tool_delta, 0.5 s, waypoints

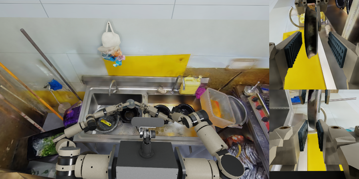R 3 1111 607, -89 -7 45, 6 -100 -4, 14. L -70 1103 589, 91 12 40, -16 98 8, 40. Camera 1269, -1 83 56, 100 1 0

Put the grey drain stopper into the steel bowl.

R500499500500500499486 L500499500501500500460
